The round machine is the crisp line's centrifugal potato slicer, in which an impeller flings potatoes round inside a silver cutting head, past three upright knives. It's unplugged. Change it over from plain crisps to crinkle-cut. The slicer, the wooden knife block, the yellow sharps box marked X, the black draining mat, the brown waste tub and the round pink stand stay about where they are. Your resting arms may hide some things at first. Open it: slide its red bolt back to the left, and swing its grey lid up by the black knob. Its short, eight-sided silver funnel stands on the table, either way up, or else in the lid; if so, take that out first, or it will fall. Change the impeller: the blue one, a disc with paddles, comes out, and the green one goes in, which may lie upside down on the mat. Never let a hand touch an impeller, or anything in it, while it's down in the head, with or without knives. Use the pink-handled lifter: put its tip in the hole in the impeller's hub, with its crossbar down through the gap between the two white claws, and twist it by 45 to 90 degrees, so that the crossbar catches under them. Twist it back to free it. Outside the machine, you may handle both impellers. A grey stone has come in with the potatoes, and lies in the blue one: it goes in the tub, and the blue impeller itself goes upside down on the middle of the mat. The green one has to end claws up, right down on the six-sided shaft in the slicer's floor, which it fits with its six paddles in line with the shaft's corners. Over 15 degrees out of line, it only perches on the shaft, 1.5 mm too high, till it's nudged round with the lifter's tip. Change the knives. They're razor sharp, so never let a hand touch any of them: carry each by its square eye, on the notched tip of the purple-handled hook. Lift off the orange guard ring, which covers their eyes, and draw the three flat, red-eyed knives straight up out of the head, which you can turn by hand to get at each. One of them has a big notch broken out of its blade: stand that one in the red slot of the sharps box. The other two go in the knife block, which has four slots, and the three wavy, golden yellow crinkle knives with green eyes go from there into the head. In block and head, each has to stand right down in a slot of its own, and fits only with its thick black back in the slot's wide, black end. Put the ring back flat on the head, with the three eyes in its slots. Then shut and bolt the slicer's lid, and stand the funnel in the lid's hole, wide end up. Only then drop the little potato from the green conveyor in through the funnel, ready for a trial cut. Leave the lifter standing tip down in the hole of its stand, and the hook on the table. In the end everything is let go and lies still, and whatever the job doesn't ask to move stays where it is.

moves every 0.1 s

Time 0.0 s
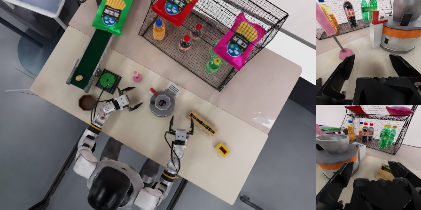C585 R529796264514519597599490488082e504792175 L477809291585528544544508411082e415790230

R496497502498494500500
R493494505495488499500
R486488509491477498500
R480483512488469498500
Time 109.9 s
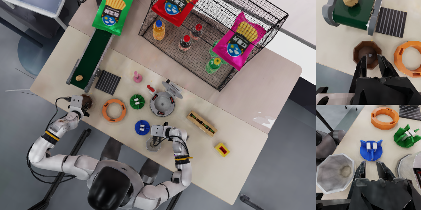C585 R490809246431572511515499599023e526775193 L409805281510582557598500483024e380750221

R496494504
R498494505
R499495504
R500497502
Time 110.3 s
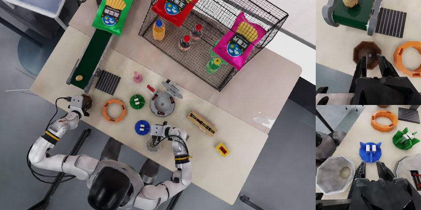C585 R489807247431571511514498599023e526774194 L409804281510582557598500483024e380750221

hold
hold
hold
R497505502
R493508503500499500500
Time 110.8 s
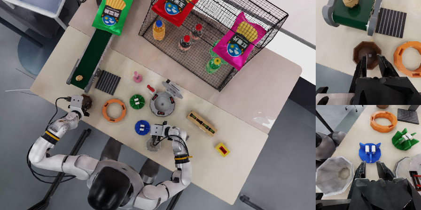C585 R489808248430570512515498599023e526775194 L409804281510582557598500483024e380750221

R492511503
R494510501
R495509501
R495509500e501497503
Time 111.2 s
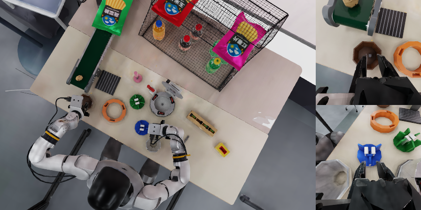C585 R486810249430571512514497599023e525776196 L409804281510582557599500483024e380750221

R494509500e502497503
R493508499
R494506499
R496504499
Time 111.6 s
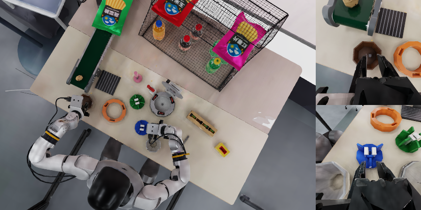C585 R485812249431571512514498599023e525775196 L409804281510582557599500483024e380750221

R498502499
R499502499499499500476
R499502499499499500476
R499502499500499500489
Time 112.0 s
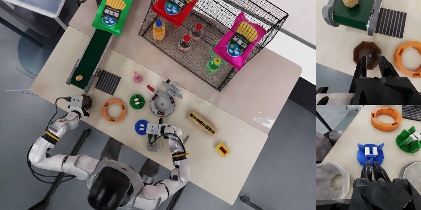C585 R484813249430571511513498599005e525775197 L409804281510582557599500483024e380750221

hold
hold
hold
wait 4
R500495499
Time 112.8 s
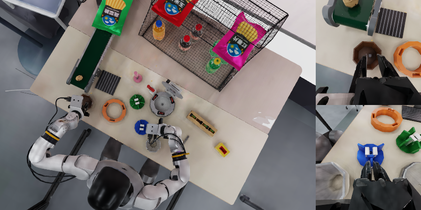C585 R484813249430571511513497599005e525775196 L409804281510582557599500483024e380750221

R500489499
R500479500499503506496 L509500498500500493500
R501471502500506511496 L518499495500500487500
R501467504501513522496 L537498490499501475514
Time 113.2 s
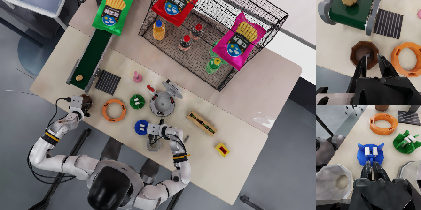C585 R485808248426566513518501598005e526775194 L412804281516580557598492484027e380753219

R503467504501517529496 L553497486499502466513e503531485
R503467506502520534496 L564496484499504461515e507539484
R505464509502521534496 L568494483500506461509
R507464509500521534496 L568491481500509464513
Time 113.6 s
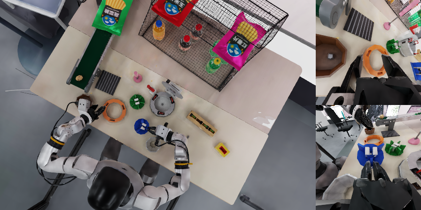C585 R485800249412536532539514591005e524779186 L433802277552564557584449481046e383765214

R507464508499521534496 L568486483501508464509
R507464507497520534496 L567480482502509466511
R506463506496520534496 L565476480503510466507
R507463505494519534496 L563470479505511467510e529535494
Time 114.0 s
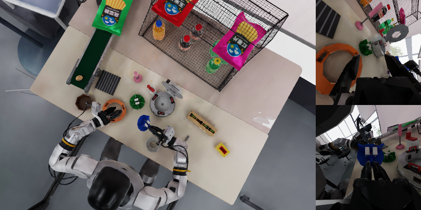C585 R488790251416504554551539576005e520784179 L455795273577534554554420473060e390777213

R507463504493518535496 L562466478505511467507e533534495
R507461504492517535496 L559462474505512467511
R507461503491516535496 L556459471506513467508
R508460502490515535496 L551454470508513465511
